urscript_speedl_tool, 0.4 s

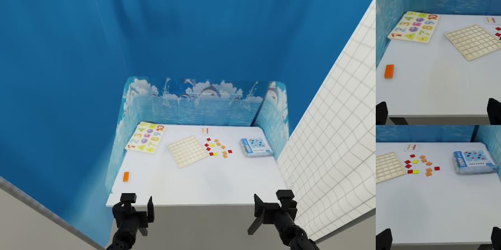R 297 639 287, -1 39 92, 100 2 0, 89. L -193 638 278, -1 39 92, 100 1 1, 89. Base. Head 0 42. Camera 931, -1 68 74, 100 1 0

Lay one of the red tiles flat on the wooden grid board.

speedl(in_tool([0.000, 0.000, 0.000, 0.00, 0.00, 0.00]), a=5) # right
rq_move(2) # right
speedl(in_tool([0.000, 0.000, 0.000, 0.00, 0.00, 0.00]), a=5) # left
rq_move(3) # left
set_base([0.050, -0.010, 0.023])
set_head([0.00, 0.00])
